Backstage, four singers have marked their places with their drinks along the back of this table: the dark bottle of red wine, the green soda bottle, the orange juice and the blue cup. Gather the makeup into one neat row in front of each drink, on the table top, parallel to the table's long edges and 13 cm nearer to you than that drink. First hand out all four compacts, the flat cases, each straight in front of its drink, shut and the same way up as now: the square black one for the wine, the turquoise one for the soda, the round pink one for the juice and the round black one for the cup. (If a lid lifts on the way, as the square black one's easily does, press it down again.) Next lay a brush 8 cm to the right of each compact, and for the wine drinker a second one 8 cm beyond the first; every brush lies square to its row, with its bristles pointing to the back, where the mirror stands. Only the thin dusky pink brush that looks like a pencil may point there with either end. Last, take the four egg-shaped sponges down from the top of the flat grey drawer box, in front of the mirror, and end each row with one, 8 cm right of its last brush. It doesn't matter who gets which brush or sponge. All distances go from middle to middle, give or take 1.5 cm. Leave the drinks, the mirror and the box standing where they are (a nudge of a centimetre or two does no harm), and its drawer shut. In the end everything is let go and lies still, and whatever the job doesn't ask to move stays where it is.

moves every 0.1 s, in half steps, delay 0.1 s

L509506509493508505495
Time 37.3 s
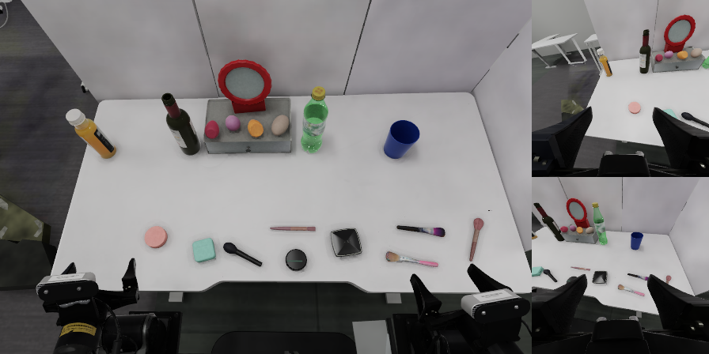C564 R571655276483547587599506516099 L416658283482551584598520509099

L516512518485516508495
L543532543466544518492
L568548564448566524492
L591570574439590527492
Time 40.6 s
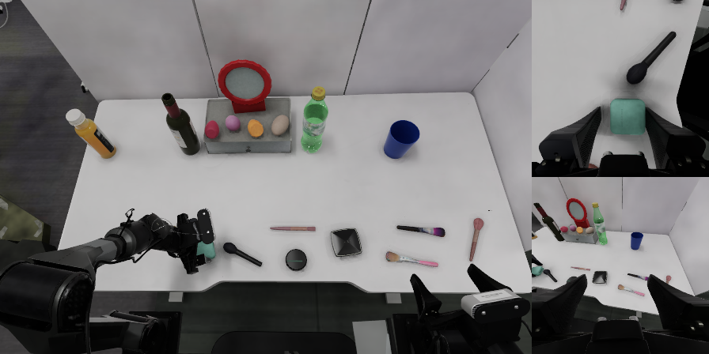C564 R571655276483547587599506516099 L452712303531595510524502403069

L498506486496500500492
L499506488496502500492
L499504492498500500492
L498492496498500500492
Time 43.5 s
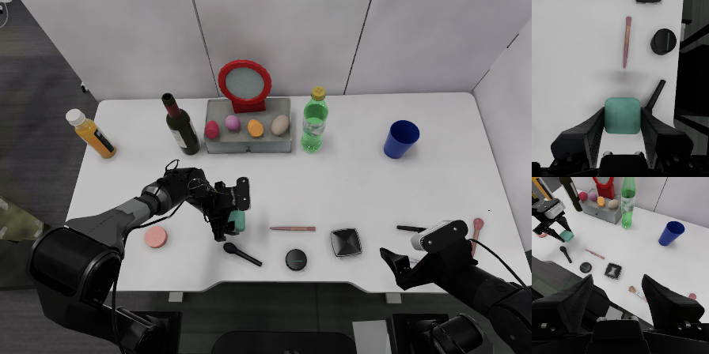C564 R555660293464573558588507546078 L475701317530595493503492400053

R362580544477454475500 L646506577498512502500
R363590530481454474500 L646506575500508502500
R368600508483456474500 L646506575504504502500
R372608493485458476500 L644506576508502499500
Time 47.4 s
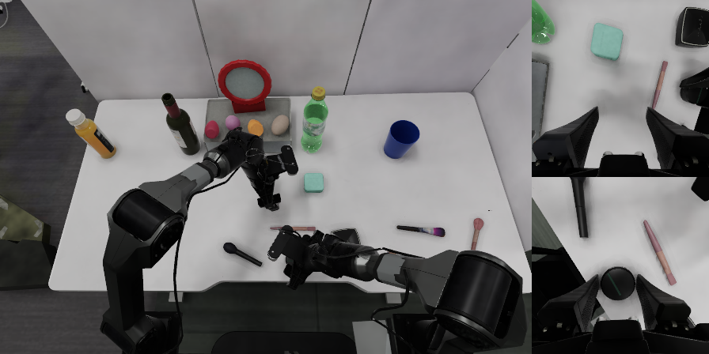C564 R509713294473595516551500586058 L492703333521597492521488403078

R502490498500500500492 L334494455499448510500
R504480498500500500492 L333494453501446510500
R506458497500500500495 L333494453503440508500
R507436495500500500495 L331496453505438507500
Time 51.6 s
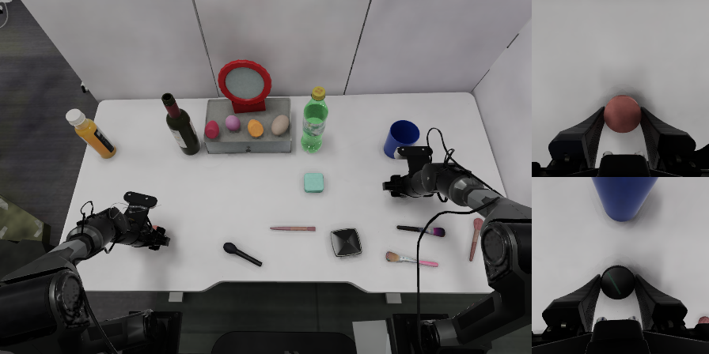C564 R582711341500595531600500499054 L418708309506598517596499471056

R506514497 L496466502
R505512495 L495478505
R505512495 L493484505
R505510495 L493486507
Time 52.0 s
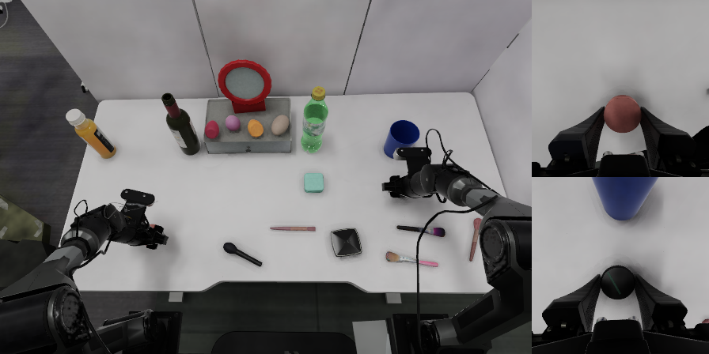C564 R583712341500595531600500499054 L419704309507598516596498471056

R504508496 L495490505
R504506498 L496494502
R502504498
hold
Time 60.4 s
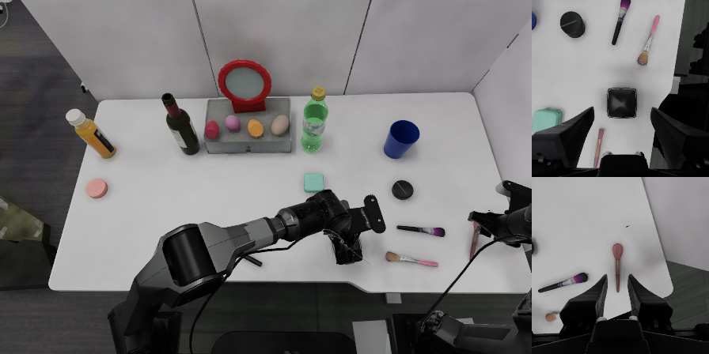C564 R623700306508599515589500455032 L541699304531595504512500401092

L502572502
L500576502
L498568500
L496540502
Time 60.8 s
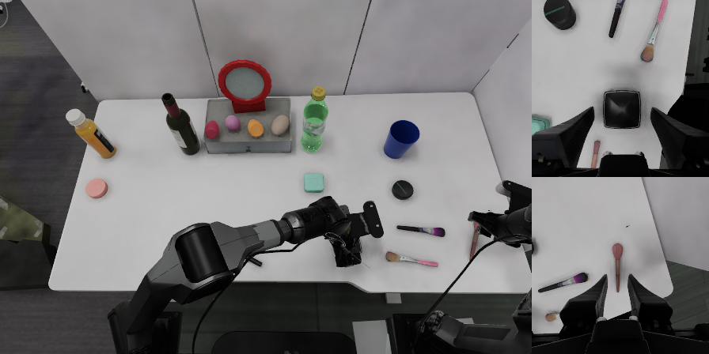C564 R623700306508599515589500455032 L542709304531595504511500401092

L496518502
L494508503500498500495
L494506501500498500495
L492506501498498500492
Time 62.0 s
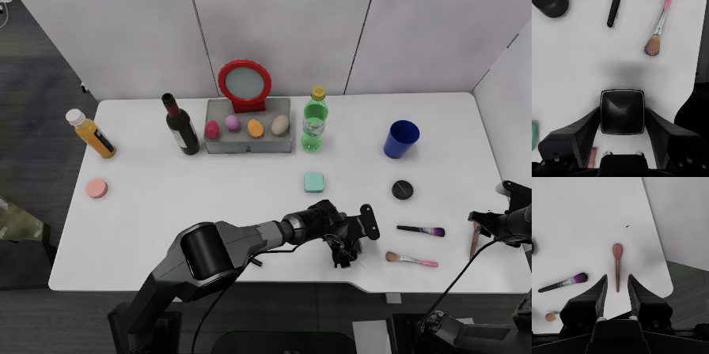C564 R623700306508599515589500455032 L541713304531595503511500401070

L494432499500500500495
L494432501500500498495
L498440502502500498506
L500460504
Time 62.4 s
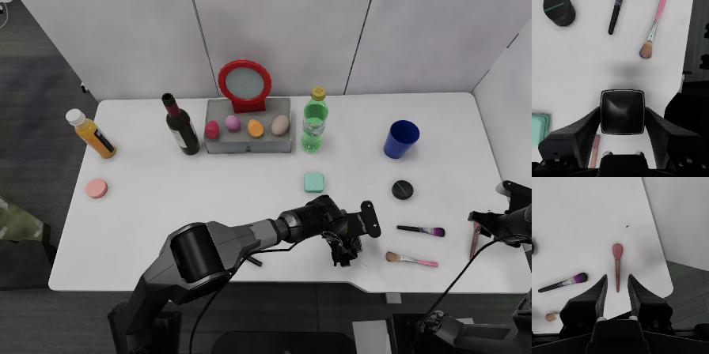C564 R623700306508599515589500455032 L540706304531595503511499401070

L502474504
L502482504
L502484504
L502484504
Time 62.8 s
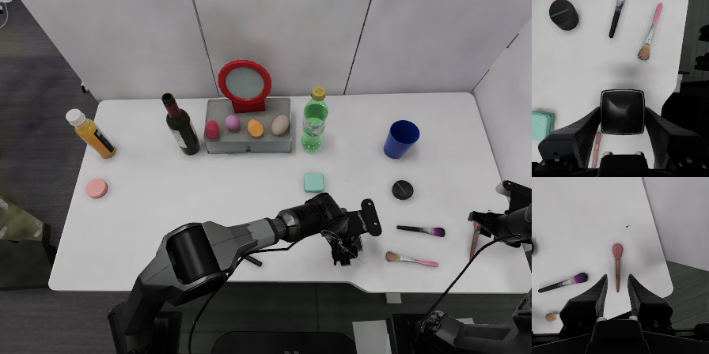C564 R623700306508599515589500455032 L540703304531595503511499401070

L502484504
L502486504
L502490502
L502494500
hold
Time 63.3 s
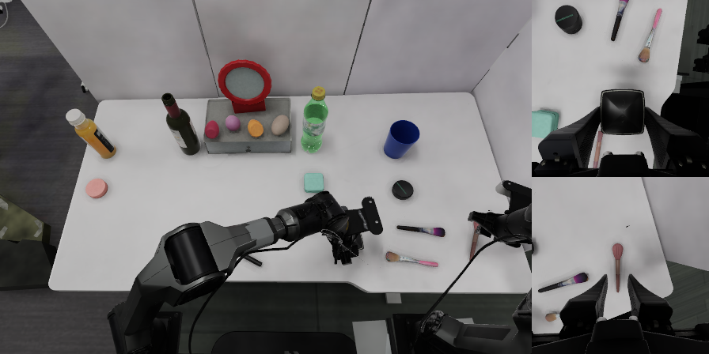C564 R623700306508599515589500455032 L540702304531595504511500401070

hold
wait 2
L487498506498496500500
L473498511498492502500
L427496529496478504500
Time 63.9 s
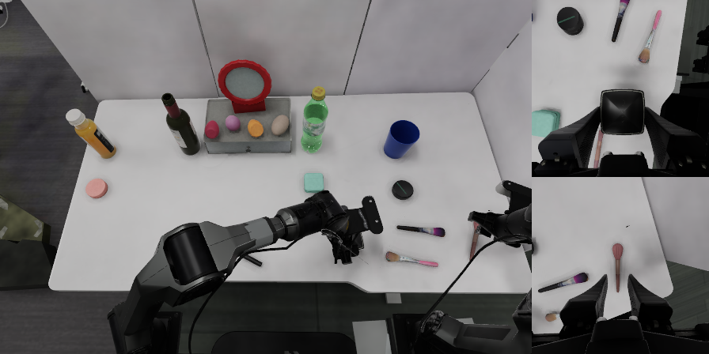C564 R623700306508599515589500455032 L540701304531595504512500401070

L388500543495466509500
L358502559497454508500
L347502566499450506500
L343502569498446502500
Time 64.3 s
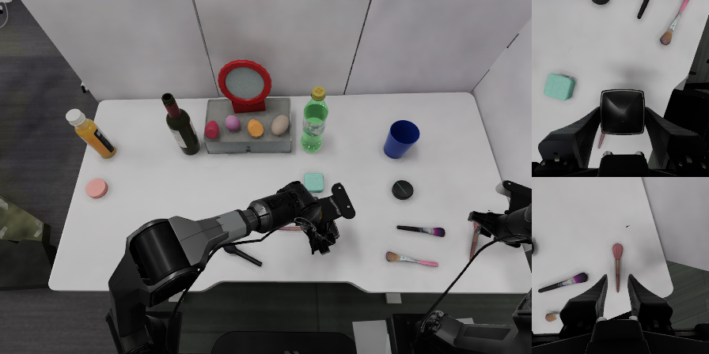C564 R623700306508599515589500455032 L522699311526596507530499405070

L343504569498442502500
L341508567500438500500
L341510567502436500500
L341512565502436500500
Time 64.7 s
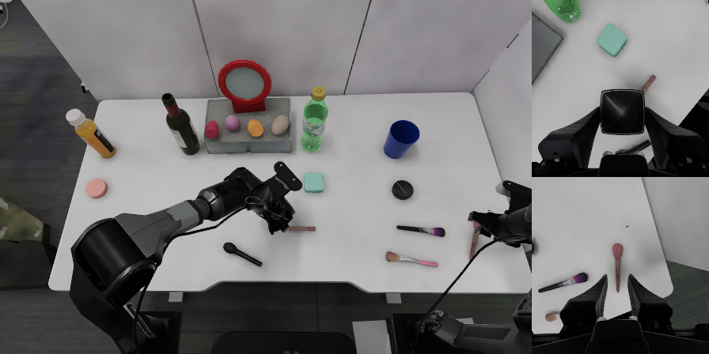C564 R623700306508599515589500455032 L495698322521597515561499421070

L341514565502434500500
L340516563504432500500
L340518563504432500500
L340522563506432499500
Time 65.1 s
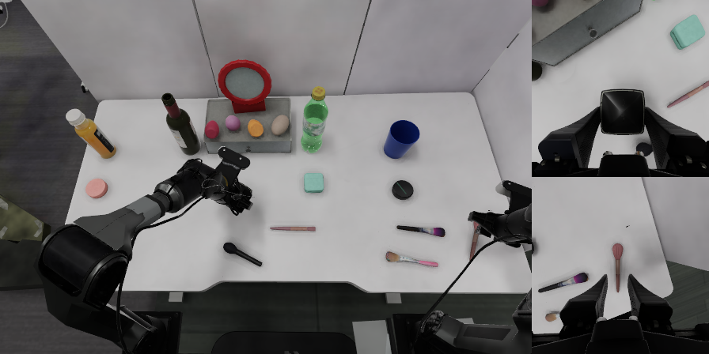C564 R623700306508599515589500455032 L468699333514596523586500449070

L340524561506432497500
L357532553506440497500
L372542545504448498500
L417562528500466500500
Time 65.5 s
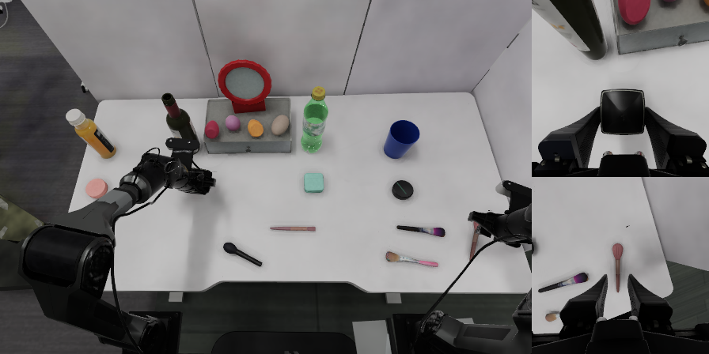C564 R623700306508599515589500455032 L443700344505595531599500485070

L451576514498480500500
L480570502498492500500
L492560497
L495542495
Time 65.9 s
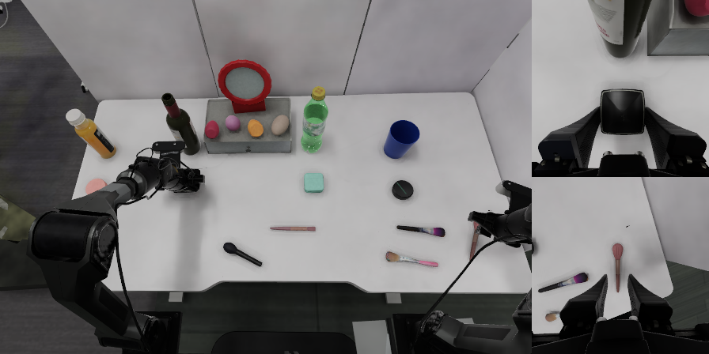C564 R623700306508599515589500455032 L435709348501595532600500497070

L495528493
L495522493
L495520491
L495520491
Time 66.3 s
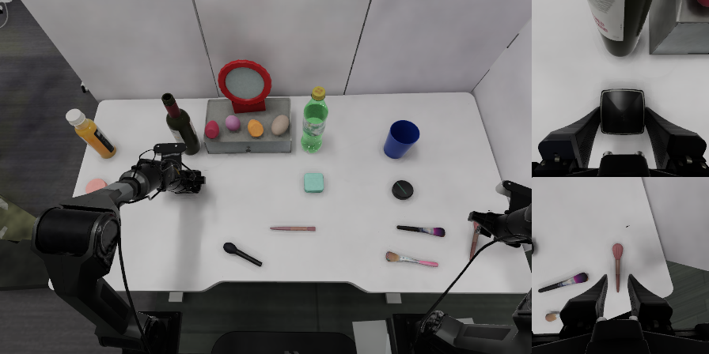C564 R623700306508599515589500455032 L435711348501595533600500497070

L495520491
L495518491
L495512493
L498506496
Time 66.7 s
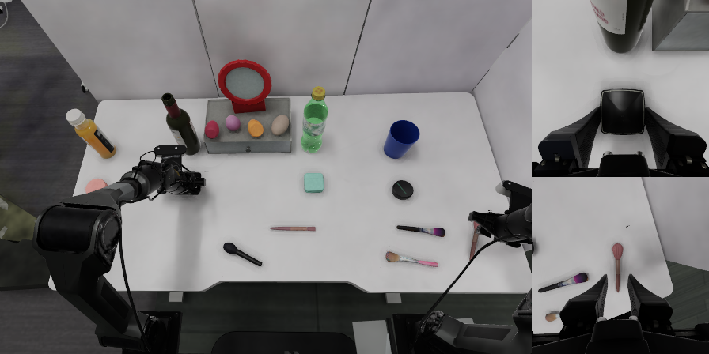C564 R623700306508599515589500455032 L435712347501595532600500497070

L498506496
L498504496
L498504496
L498504496
L498504496
L498504496
L498504496
L500504496
L500504496
L498504496
R500510502500498500500 L500500498500500500522
R500518502500496500500 L500494500502500500522
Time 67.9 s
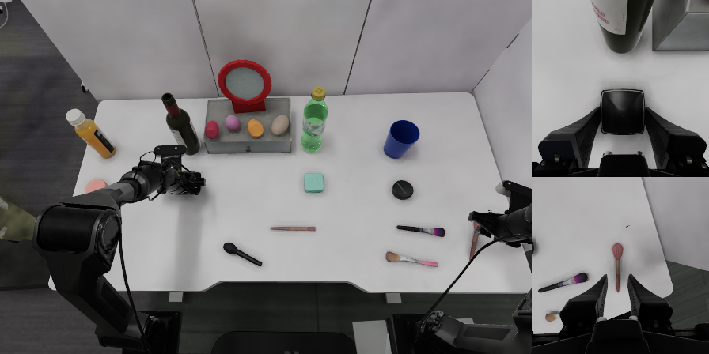C564 R623700306508599515589500455032 L434713347501595532600500497074

R502546504 L502476500502500500512
R502574504 L504456502502502500500
R500578502 L506432499
R502568502 L508414499
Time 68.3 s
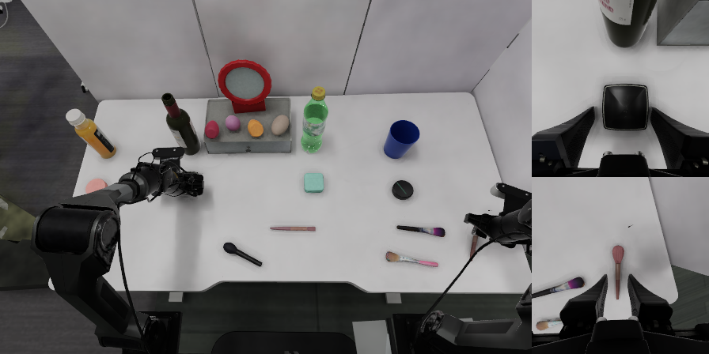C564 R623707307508598516590500457032 L433712345501596530600500498090

R502542500 L536428496502518500495
R500522498 L561448489500532502495
R498512496500500500495 L607464471496560504492
R497510494498500500495 L642468457493580505492
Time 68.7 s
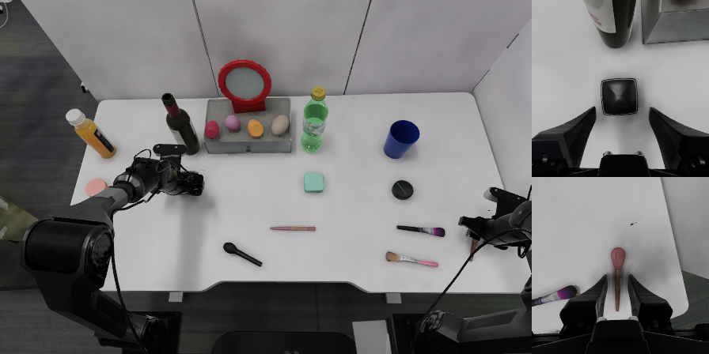C564 R624712308508598516590500457031 L438706342502596526599502487085

R497510494498500500492 L663470448493594505492
R497510494498500502492 L669468444493598505492
R498510496498500502492 L670470442494600503492
R498506498498500500492 L672474437494602503492
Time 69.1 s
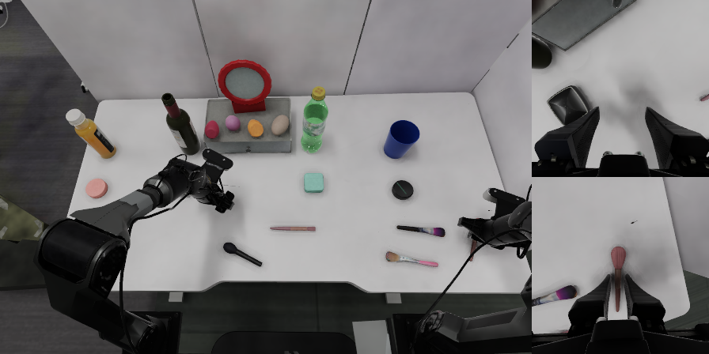C564 R624713307508598516590500457020 L462704333509598517580503440073

R500502498500500500492 L672478435496600500492
R500500500500500500493 L671478433496600498492
R500492498500500500494 L663476434498594496492
R500482498500500500495 L657476435499588494492
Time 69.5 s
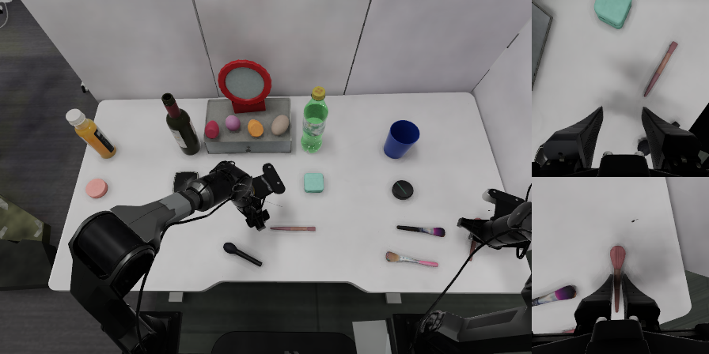C564 R624713307507599515590500457013 L489703323514599507535501406061

R498458496500500500495 L619476448499566494492
R497436494500500500506 L584478462499546494492
R498436496 L548478478500524496492
R500448498 L529478489500512496492
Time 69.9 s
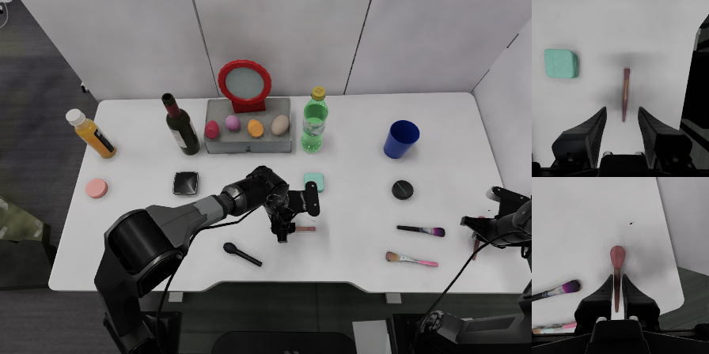C564 R623708307508598516590500457013 L505703316517599500500500400050

R500468500 L521478491502506496492
R502480502 L519478494502504496492
R502486504 L519478494502504496492
R502488504 L517478494502504496493
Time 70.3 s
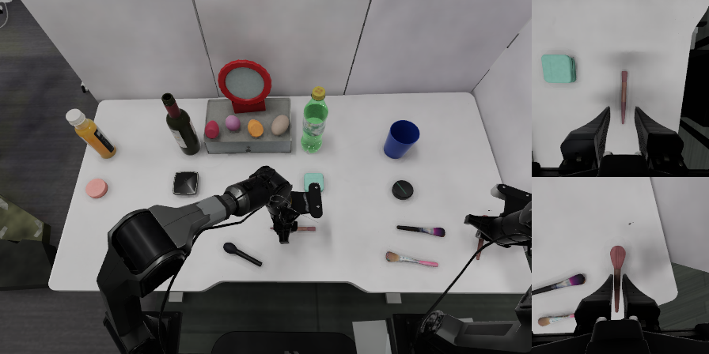C564 R623704306507599515590500457013 L507703315517599499498500400038

R502488504 L513482494
R502488504 L510486497
R502490504 L506488499
R500494502 L504490500
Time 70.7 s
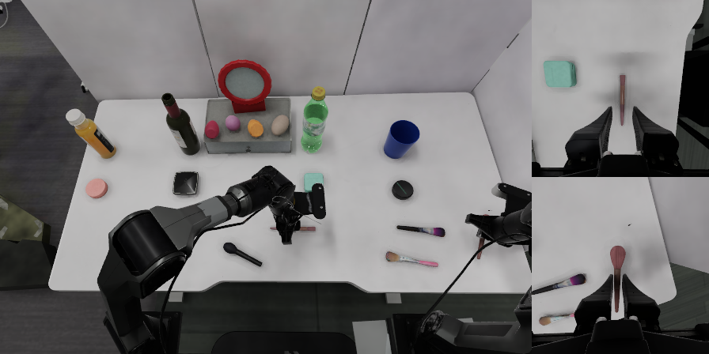C564 R623703306507599515590500457013 L508702315517598499497500400033

L502494500
hold
hold
hold
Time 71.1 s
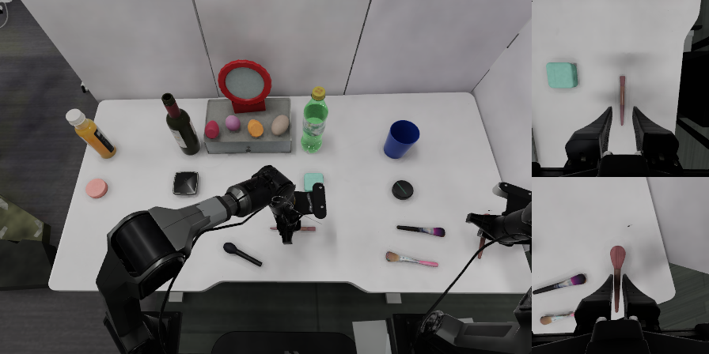C564 R623702306507598516590500457013 L509701315518598500496500400033

hold
R493500513498496500500 L500512500
R487500526498490500500 L502522500
R463502563498474502500 L502550498
R445508593496460502500 L502578498
R428510619496452502500 L500586496
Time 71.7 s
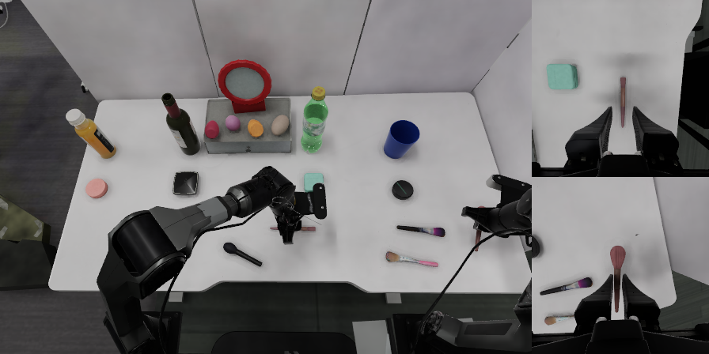C564 R620702313506598516594500465013 L509703315519598500496501400033

R419508630498450500500 L500576496
R424516620500456500500 L498550498
R430522607500464500500 L498530498
R454542570500476500500 L496520496498500502495
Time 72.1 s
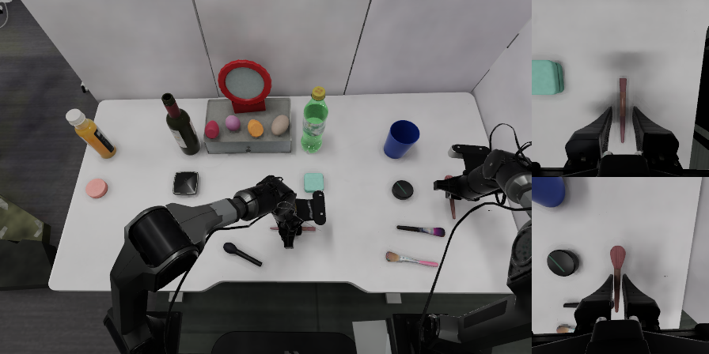C564 R608703334502598517600499490013 L510712315519598500496501400033

R472558540498486500500 L494518497498498502495
R488558516500494500500 L494518497498498502492
R497550510 L494518497498498502492
R499530506 L494516497498500502492
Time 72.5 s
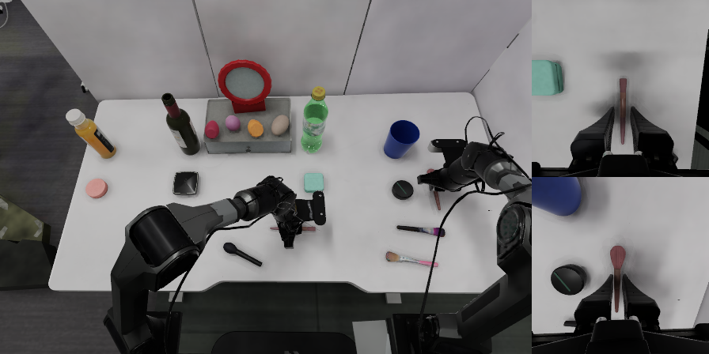C564 R604710341501599517600499497013 L510712315519598500496501400024

R498520500 L496510496498500502492
R496512498 L498506498500500500492
R496512498 L498502500500500500493
R496512498 L498492500500500500494
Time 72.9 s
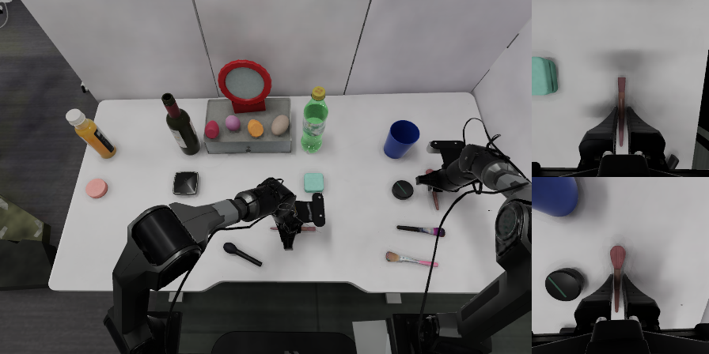C564 R604712342501598518600499497013 L509714314518598499496500400013

R496512498 L498482502500500500495
R498510498 L496458500500500500495
R498506498 L494434501500500500495
L494430503500500500495
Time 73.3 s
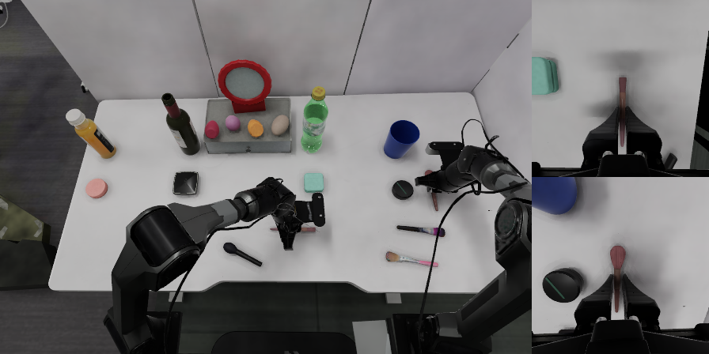C564 R604713341501598517600499498013 L509712314518598499496499400009

L499438506502500500506
L499458508
L499472506
L499478506
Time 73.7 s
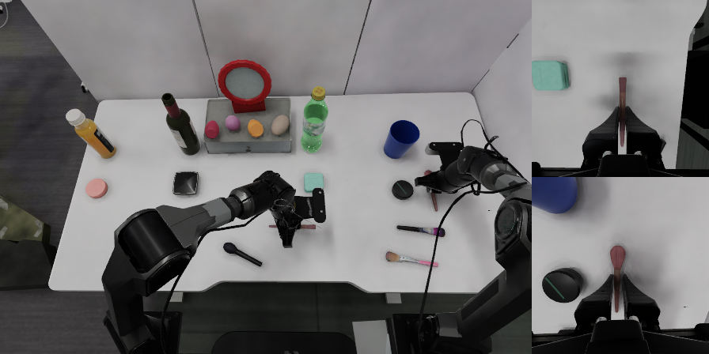C564 R604713341501598518600499498013 L509706313518598498496499400009

L501480506
L501480506
L501480506
L501484506
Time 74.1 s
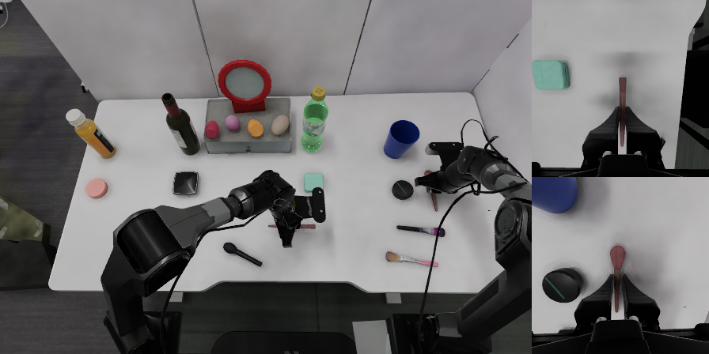C564 R604713341501598518600499498013 L509705314518598498496499400009

L501490506
L500496502
hold
hold
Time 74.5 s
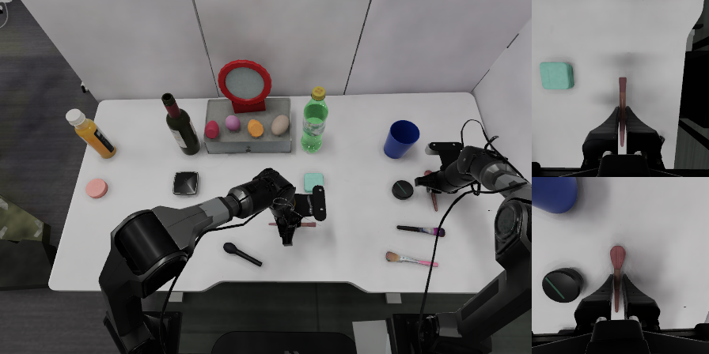C564 R604713341501598518600499498013 L509703314518598499496500400009

hold
R500500500498500500516 L489500507500490500500
R500498500500500500516 L478500515498482502500
R500478498500500500509 L442504537496454504500
R500458496 L407508551495430507500
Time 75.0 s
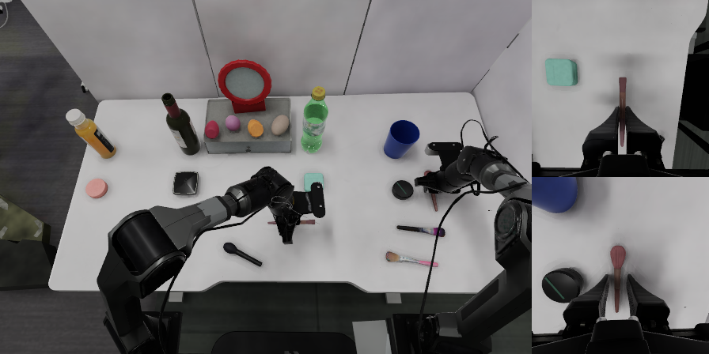C564 R604713341501598517600499498028 L507702316518598500503500400009

R494436485498516504500 L379512567495406509500
R491424477497532508500 L366512576495394507500
R481442460493570513505 L365510580498386504500
R473466445490600517505 L365510582502384502500
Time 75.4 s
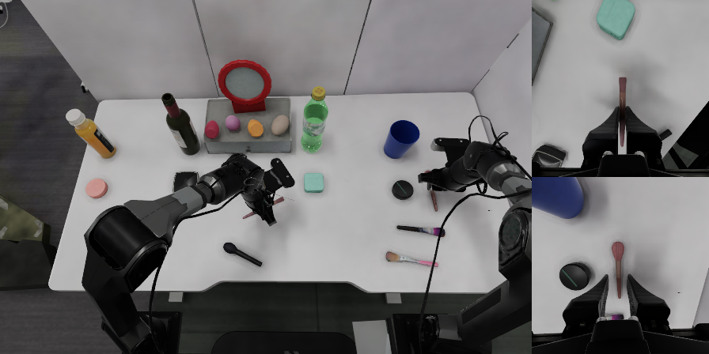C564 R603705339501599516599501488030 L488703327512599505553498415009

R465484430488622520500 L365510582504386500500
R465492422486630518500 L365510580506388497500
R464492420486634516500 L383518568508402497500
R464492420486634514500 L400528558508416497500
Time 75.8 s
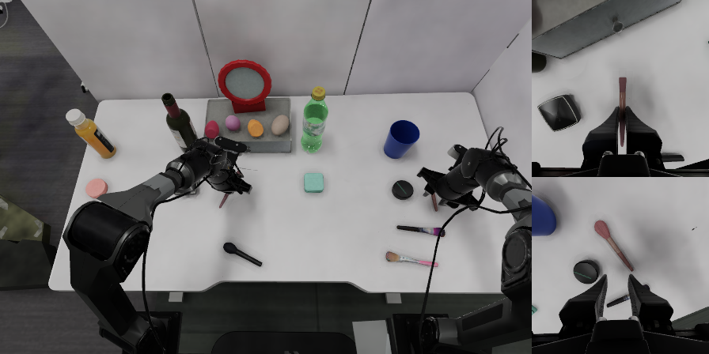C564 R597702329500599511571507430033 L465703341505599513594500466009

R467492421485630510500 L440546535506448497500
R467492423485624508500 L468566518502472498500
R475494441489594505500 L488566503498490500500
R483494458492566503500 L496558498
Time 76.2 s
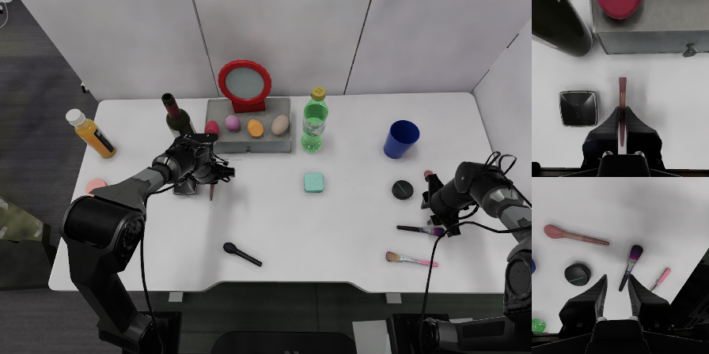C564 R591701317500600503508503400033 L455708348501598518600499496009

R491496475496534500500 L498540496
R496496486496518500500 L497526494
R499496490496508500500 L497520494
R501496492 L497518492
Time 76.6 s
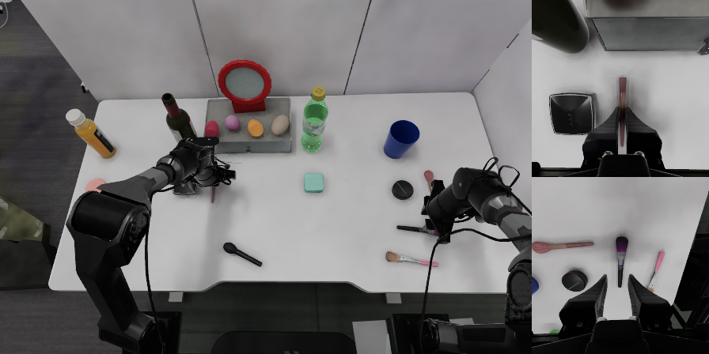C564 R590701314500600502487502401033 L454712348501598518600499497009

R501496492 L497518492
R501496494 L497518492
R502496496 L497514494
L500510498
